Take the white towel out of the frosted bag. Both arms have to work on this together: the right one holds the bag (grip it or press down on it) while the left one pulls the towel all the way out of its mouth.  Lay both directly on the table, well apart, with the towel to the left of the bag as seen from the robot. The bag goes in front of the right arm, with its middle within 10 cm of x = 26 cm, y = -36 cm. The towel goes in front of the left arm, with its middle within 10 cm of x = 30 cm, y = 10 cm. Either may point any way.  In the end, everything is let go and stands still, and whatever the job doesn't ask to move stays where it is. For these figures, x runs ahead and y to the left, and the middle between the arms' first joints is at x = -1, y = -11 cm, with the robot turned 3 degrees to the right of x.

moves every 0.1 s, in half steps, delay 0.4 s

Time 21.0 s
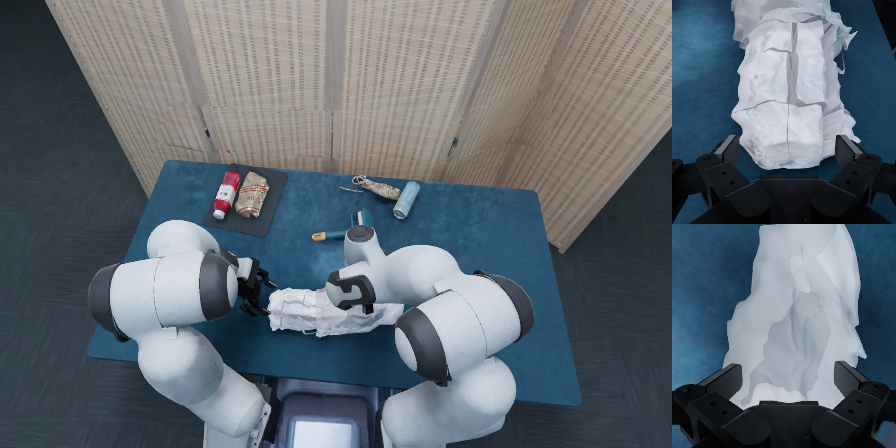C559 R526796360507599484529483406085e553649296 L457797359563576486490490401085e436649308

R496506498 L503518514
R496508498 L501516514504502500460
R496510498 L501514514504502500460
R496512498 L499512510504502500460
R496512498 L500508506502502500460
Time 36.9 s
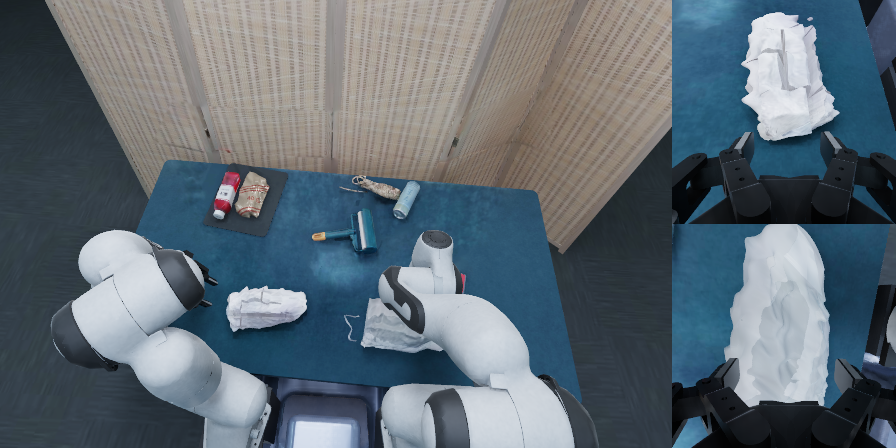C559 R562778344500598482497482402085e560647259 L413784360562578490492493401060e425648301

R498506498
R498506498 L502506496
R498504498 L502508496
R498504498 L502508496
R498504500 L502506498
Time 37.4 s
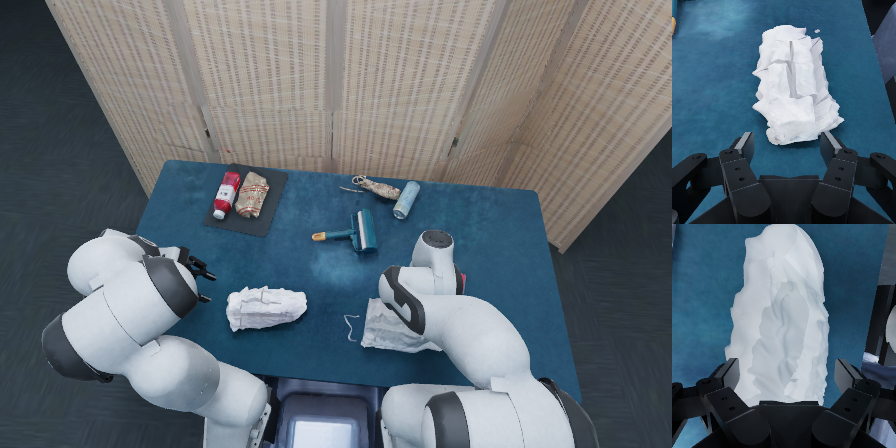C559 R562777344500598482497482402085e560647258 L413780362564576494495496400060e423648298

R498504500 L500506498
R498504500 L500506498
L500506500
L500506500
L498504500
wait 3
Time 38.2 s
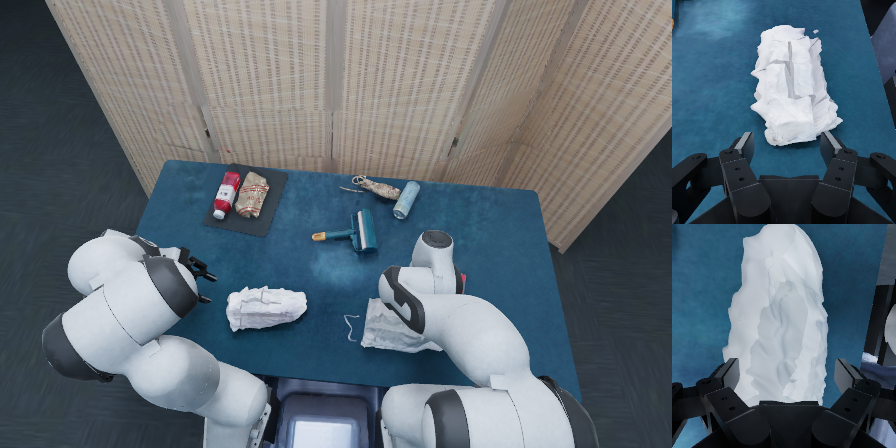C559 R562778344500598481497481402085e560647259 L413781361564576493495495400060e423648298

L498500504
L498500504
L498500504
L498500504
L498500504
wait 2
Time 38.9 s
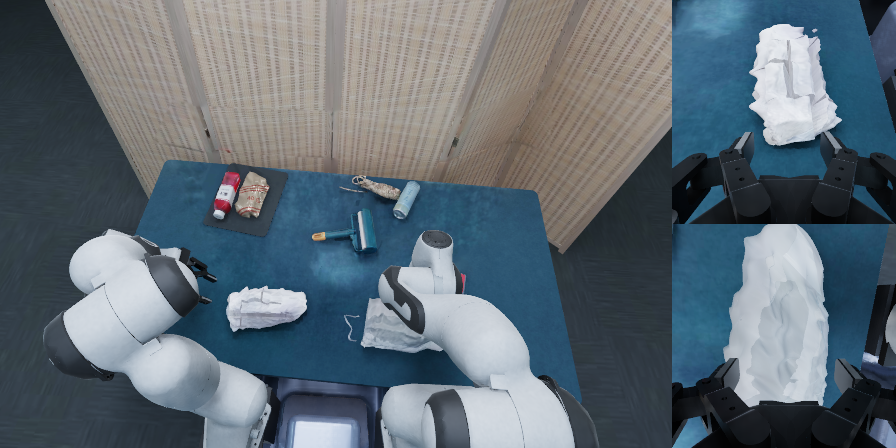C559 R562778344500598482497482402085e560647259 L413781361564576492494495400060e424648298

hold
hold
hold
hold
hold
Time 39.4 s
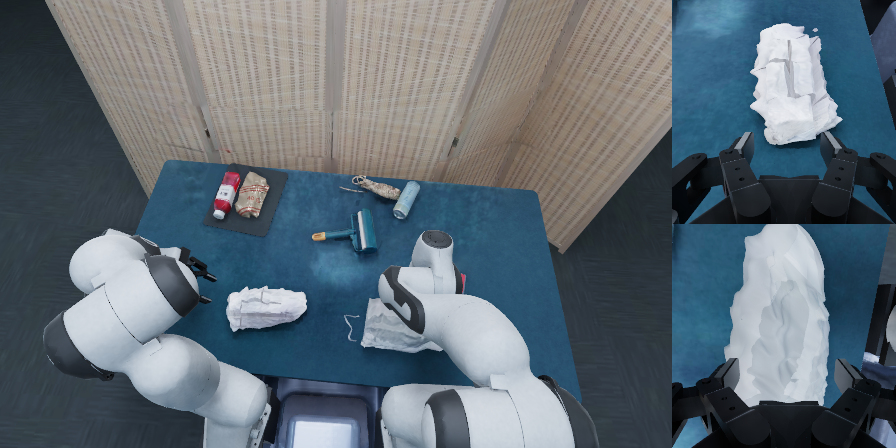C559 R562778344500598482497482402085e560647259 L413781361564577492494495400060e424648298

hold
hold
hold
hold
hold
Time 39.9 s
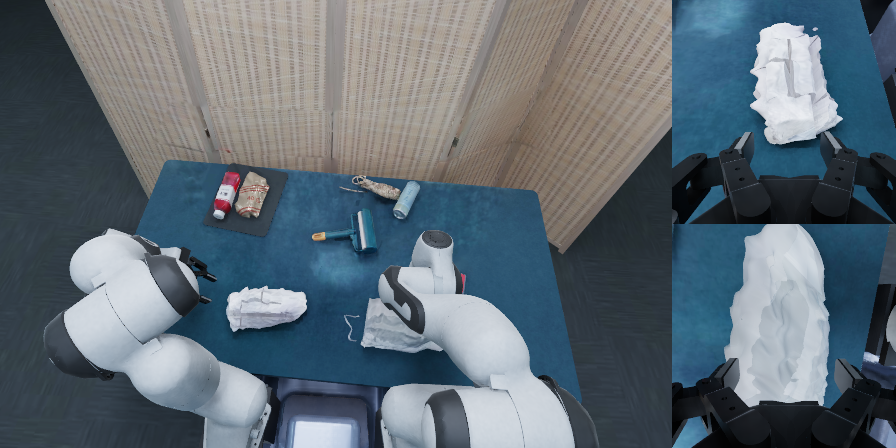C559 R562778344500598482497482402085e560647259 L413781361564577492494495400060e424648299

done
